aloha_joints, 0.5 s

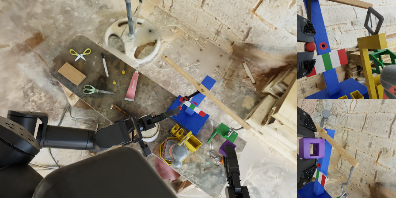R joints 40 -35 -2 -130 -100 13 3, 359 -152 336, 81 55 -19, -2 -30 -95, 40. L joints -3 40 -58 -95 -71 25 19, 417 69 196, 85 -51 -12, 1 25 -97, 18. Camera 148 18 995, 29 21 -93, 58 -81 0
[-0.053, 0.691, -1.018, -1.662, -1.231, 0.435, 0.324, 0.21, 0.704, -0.617, -0.039, -2.268, -1.749, 0.224, 0.052, 0.49]

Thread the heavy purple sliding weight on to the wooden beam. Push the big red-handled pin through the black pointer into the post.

[-0.078, 0.677, -1.018, -1.638, -1.226, 0.422, 0.319, 0.00, 0.704, -0.617, -0.039, -2.268, -1.749, 0.224, 0.052, 0.00]
